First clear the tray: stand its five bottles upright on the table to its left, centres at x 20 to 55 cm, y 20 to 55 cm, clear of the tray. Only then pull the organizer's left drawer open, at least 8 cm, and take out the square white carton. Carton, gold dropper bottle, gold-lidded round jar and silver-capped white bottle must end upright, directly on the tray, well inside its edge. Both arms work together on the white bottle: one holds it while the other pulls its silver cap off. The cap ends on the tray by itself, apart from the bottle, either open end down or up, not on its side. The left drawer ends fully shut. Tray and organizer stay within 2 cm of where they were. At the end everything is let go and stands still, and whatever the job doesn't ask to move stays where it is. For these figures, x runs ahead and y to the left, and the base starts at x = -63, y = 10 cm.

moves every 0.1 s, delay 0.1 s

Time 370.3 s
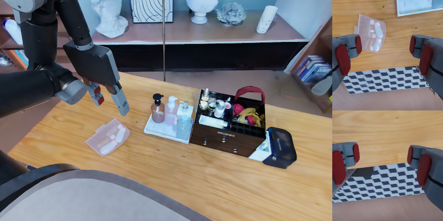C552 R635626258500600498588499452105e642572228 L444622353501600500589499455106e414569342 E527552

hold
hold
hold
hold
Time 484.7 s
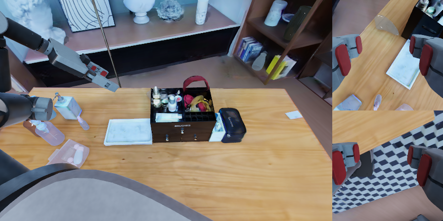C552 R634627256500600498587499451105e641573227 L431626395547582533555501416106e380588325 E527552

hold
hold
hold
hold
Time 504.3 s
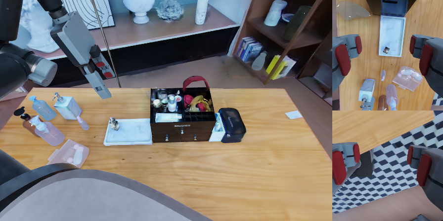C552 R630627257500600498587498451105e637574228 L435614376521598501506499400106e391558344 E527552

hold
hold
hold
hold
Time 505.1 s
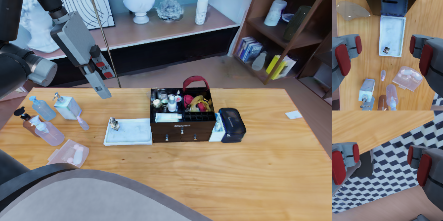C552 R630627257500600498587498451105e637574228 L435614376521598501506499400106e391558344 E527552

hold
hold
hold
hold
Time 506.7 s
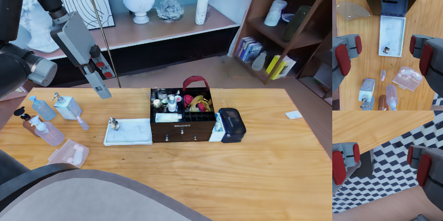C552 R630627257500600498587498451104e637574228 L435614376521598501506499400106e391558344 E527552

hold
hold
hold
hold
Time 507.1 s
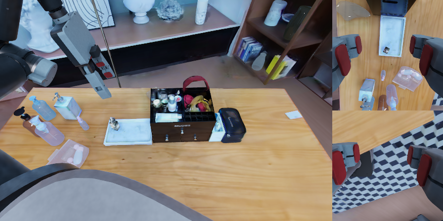C552 R630627257500600498587498451105e637574228 L435614376521598501506499400106e391558344 E527552

hold
L506503500e505501501
L524511502498500501500e518502504
L545522502496500503500e535501507
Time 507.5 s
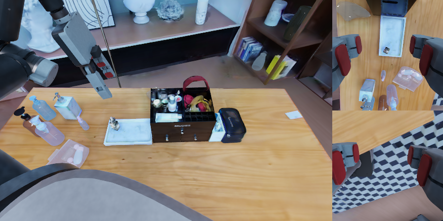C552 R634627257500600498587498451105e641573227 L440615374521598500506499400106e397558342 E527552

L558531502496500505500e548501506
L564535503499502508500e557499503
L563535505503503510500e561497498
L557530508507504510500e558496493
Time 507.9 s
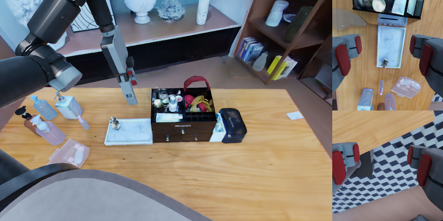C552 R634627256500600498587498451104e641573227 L465628376511599497506497400106e417558344 E527552

L549523509510504509500e552496489
L537514509510504507500e539497488
L522507506506503504500e524497492
L508502501e509499497
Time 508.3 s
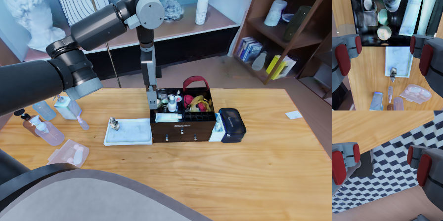C552 R634627256500600498587498451105e641573227 L484637380500599510500510401106e436556340 E527552

hold
hold
hold
hold
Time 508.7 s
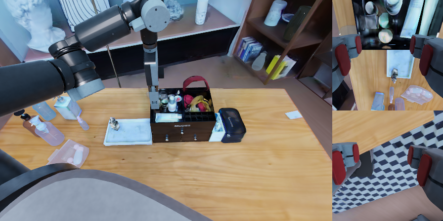C552 R630627257500600498587498451106e637574227 L482637382500599511499511401106e435556341 E527552

hold
hold
hold
hold
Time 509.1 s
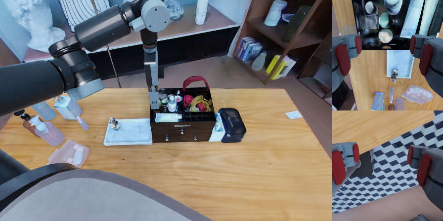C552 R630627257500600497587498451105e637574227 L482637382500599511499511401106e435556341 E527552

hold
hold
hold
hold
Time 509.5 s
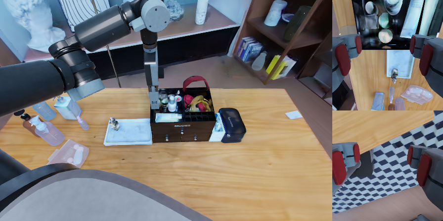C552 R630627257500600497587498451105e637574227 L482637382500599511499511401106e435556341 E527552

L500503501500500500460
L500506501500500500460
L500506500500500500492
L500506500
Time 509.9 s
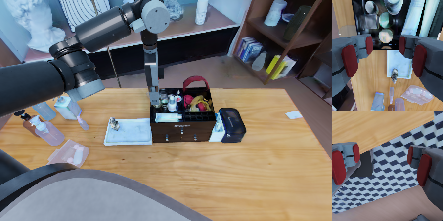C552 R634627256500600498587498451105e641573227 L485638380500599511500511401057e438557339 E527552

L500506501501500500508e505512497
L500506501e506513496
L501507499
L501506500
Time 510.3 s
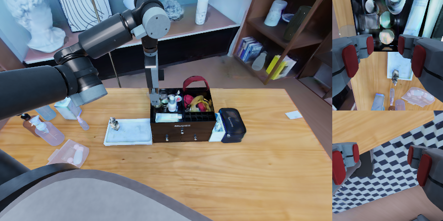C552 R634627256500600498587498451105e641573227 L485641381500599512501512401058e439561339 E527552

L501509501
L500512501
L499513501
L500513501e504510496
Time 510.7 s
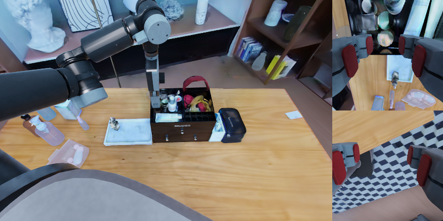C552 R634627256500600498587498451104e641573227 L486645381500599512500512401060e439564338 E527552

L499513501e504511496
L500514501
L500513501
L499513501
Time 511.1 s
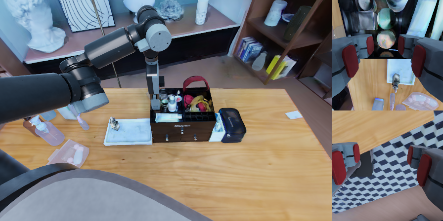C552 R634627256500600498587498451105e641573227 L485650382500599512500512401058e439568338 E527552

L499513501
L499513501
L499507501500500500481
L499502500500500500480
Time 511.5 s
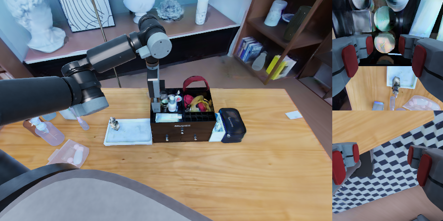C552 R634627256500600498587498451105e641573227 L486655382500599512500512401052e439570337 E527552

L500501500500500500507e505501497
Le505501497
L500495500
L500488500
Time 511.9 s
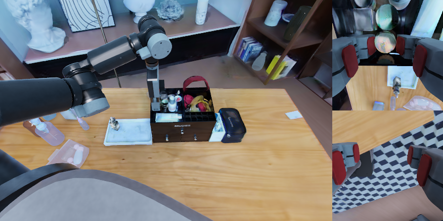C552 R634627256500600497587498451104e641573227 L485655383500599512500512401040e439570337 E527552

L500476500
L500467501
L501464501
L501464500
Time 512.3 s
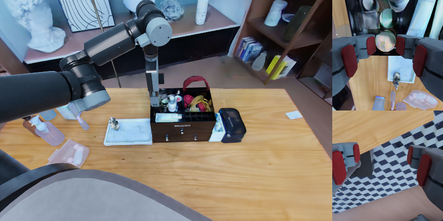C552 R634627256500600497587498451105e641573227 L485645383499599512500512401040e440565338 E527552

L491467496
L481470491e494500502
L478471490e494503502
L478472490
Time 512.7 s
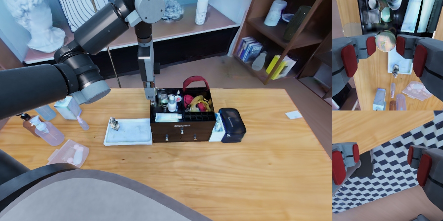C552 R630627257500600497587498451106e637574228 L477630382500599512498512401040e436560340 E527552

L478472491
L478472491
L488484495
L497497499
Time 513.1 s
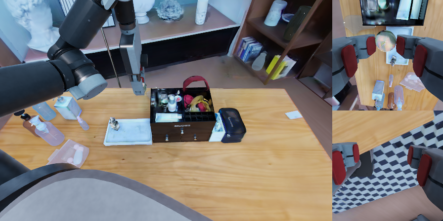C552 R630627257500600497587498451105e637574228 L467619378499599513499513401040e433559342 E527552

hold
hold
hold
hold
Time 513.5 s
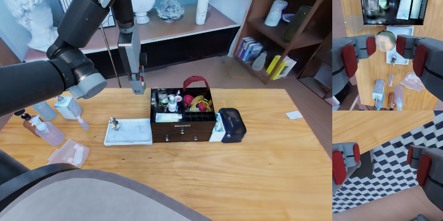C552 R634627256500600497587498451105e641573227 L470618376500599513499513401040e436558340 E527552

hold
hold
hold
hold
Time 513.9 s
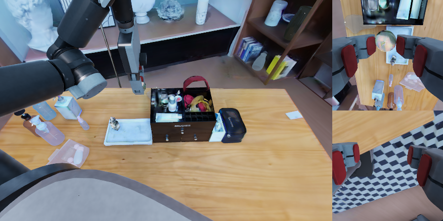C552 R634627256500600497587498451105e641573227 L470618376500599513499513401040e436558340 E527552

hold
hold
hold
hold
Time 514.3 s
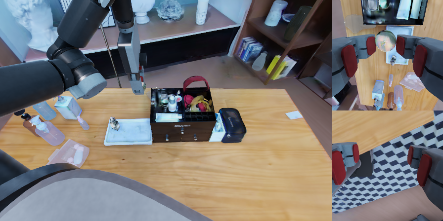C552 R634627256500600497587498451105e641573227 L470618376500599513500513401040e436558340 E527552

hold
hold
hold
hold
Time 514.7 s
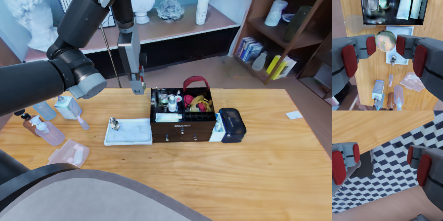C552 R634627256500600497587498451104e641573227 L470618376500599513500513401040e436558340 E527552

hold
hold
hold
hold
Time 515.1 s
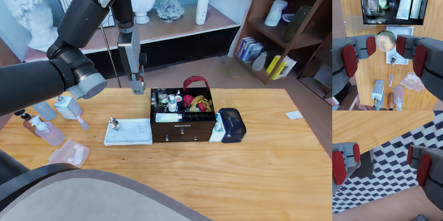C552 R634627256500600497587498451105e641573227 L470618376500599513500513401040e436558340 E527552

hold
hold
hold
hold
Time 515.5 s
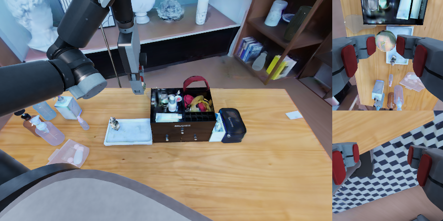C552 R634627256500600497587498451105e641573227 L470618376500599513500513401040e436558340 E527552

hold
hold
hold
hold
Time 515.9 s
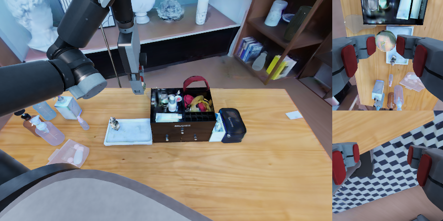C552 R634627256500600497587498451105e641573227 L470618376500599513500513401040e436558340 E527552

hold
hold
hold
hold
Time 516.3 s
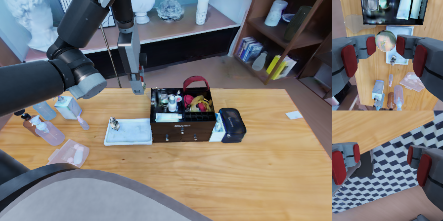C552 R634627256500600497587498451105e641573227 L470618376500599513500513401040e436558340 E527552

hold
hold
hold
L503499504e500498500
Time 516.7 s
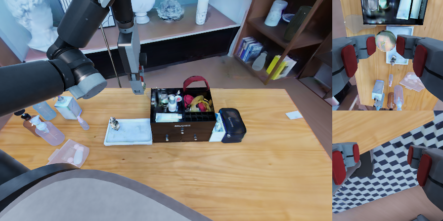C552 R634627256500600497587498451105e641573227 L470618376500599512500512401040e435558340 E527552

L509497517504500497500e498498501
L517493533510500493500e494502502
L523486548514501491500e493502503
L525477562517502490500e492501503
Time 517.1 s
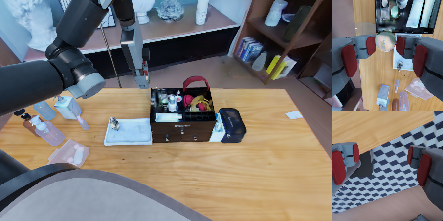C552 R634627256500600497587498451105e641573227 L476616386507597522501522403040e434558340 E527552

L525466572521503490500e490501503
L523454577525504491500e488502504
L519441578528505492500e487503504
L515429574530505493500e487503503
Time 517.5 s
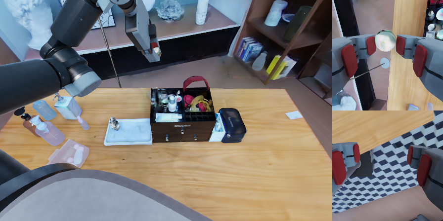C552 R634627256500600497587498451104e641573227 L488598419524581553501555416040e430558342 E527552

L510422565530506496500e487502503
L507418555529506498500e488501503
L505419543528505499500e489501502
L503426529525505501500e490501502
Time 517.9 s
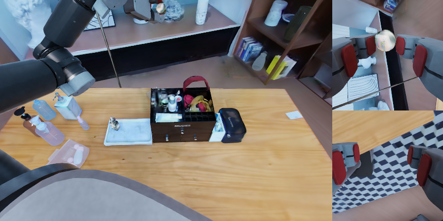C552 R634627256500600497587498451105e641573227 L493563446534548581499586449040e425559343 E527552

L501438519521504502500e492500501
L501454511515502502500e494500501
L501475505508501502500e497499501
L500492502503501501500e498500500
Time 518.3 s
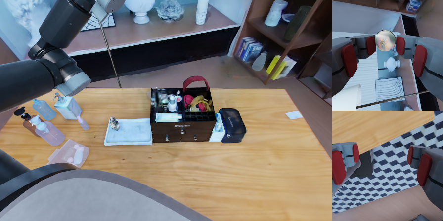C552 R634627256500600497587498451105e641573227 L494539454538525589495597475040e421560344 E527552

L499499500
hold
hold
hold
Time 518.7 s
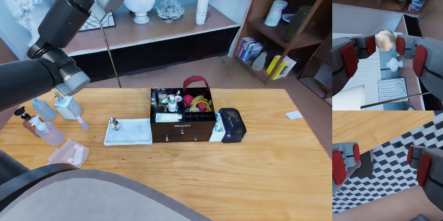C552 R634627256500600497587498451104e641573227 L494537454538523589494597477040e421560344 E527552

hold
hold
hold
L500494501502500500500e500500500
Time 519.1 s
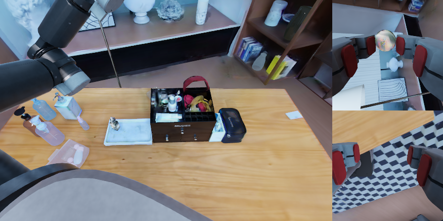C552 R634627256500600497587498451105e641573227 L494537454538523589494597477040e421560344 E527552

L501479502507501501500e498501500
L502459503514502503500e495501501
L504442501520503504500e493501501
L507428493525504506500e491501501
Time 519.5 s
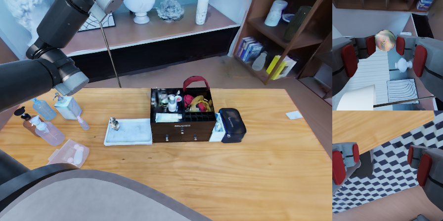C552 R634627256500600497587498451105e641573227 L495524455540510591491599493040e419560344 E527552

L509420483529505509500e489500501
L513418472532505511500e488501501
L517420459533505512500e488500501
L523427446534505514500e487500501
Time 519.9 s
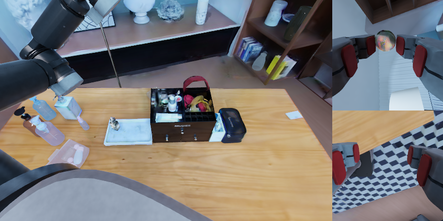C552 R634627256500600497587498451104e641573227 L500488445548475584478589539040e414560344 E527552

L526440437534504515500e487500500
L529454432533504515500e487501500
L530471434530504515500e489500500
L528484439526503514500e490500500
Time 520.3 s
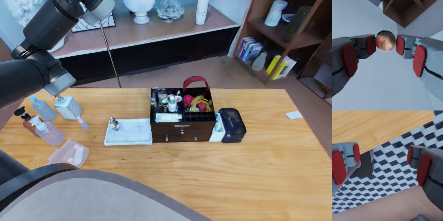C552 R634627256500600497587498451105e641573227 L512463417563450560466551579040e409560344 E527552

L524493448521502512500e492500500
L518499461515502509500e494500500
L510501478508501505500e496500500
L504501493503500502500e499500500
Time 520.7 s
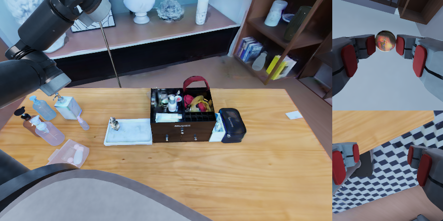C552 R634627256500600497587498451106e641573227 L522460396573446542463521591040e406560344 E527552

hold
hold
hold
hold
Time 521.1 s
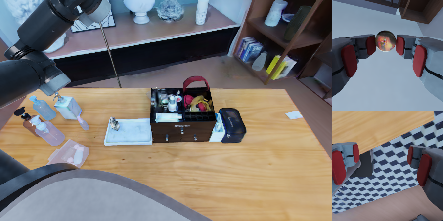C552 R634627256500600497587498451105e641573227 L522460395574446541463519591040e406560344 E527552

hold
hold
hold
L502501495502500501500e501503500
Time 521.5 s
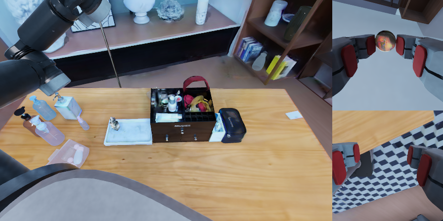C552 R634627256500600497587498451105e641573227 L522460395574446541463519591040e406560344 E527552

L507502482507501503500e499503500
L515504465514502507500e495501500
L522512451520502511500e493500499
L526523439524503514500e491500499
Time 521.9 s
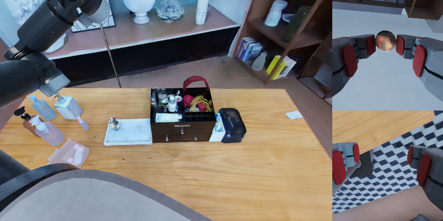C552 R634627256500600497587498451105e641573227 L527462384579446531464501593040e405561344 E527552

L530538432529504518500e489500499
L530555431531504520500e489500499
L527570434531505521500e488500498
L523586439531505523500e488500498
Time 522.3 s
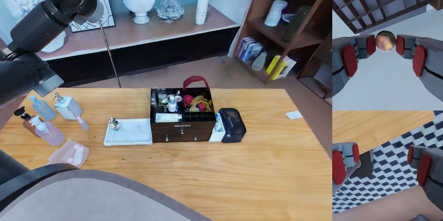C552 R634627256500600497587498451105e641573227 L540482353593463504477451584040e400561344 E527552

L515596450530505523500e488500498
L506601462529506523500e488499498
L497599473525506522500e489499498
L491591483521505520500e490500498
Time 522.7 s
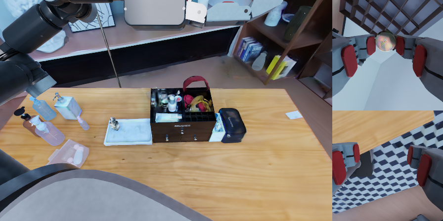C552 R634627256500600497587498451104e641573227 L545524332599501486508416554040e395560343 E527552

L488575491517504516500e492500498
L488556496512503512500e493500498
L492532498507501507500e496500499
L497511500503500503500e499500500
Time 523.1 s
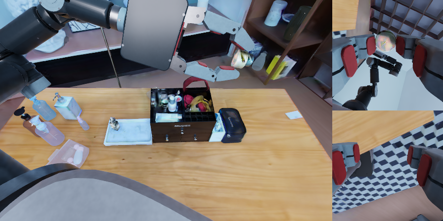C552 R634627256500600497587498451105e641573227 L541554328595526483530410532040e392560342 E527552

hold
hold
hold
hold
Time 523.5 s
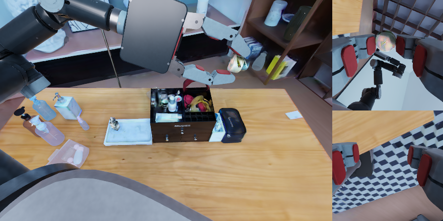C552 R634627256500600497587498451105e641573227 L540556328595528484532410531040e392560342 E527552

hold
L498507500501501501500e499502500
L492524499505502505500e497502499
L483547500510503511500e495500499
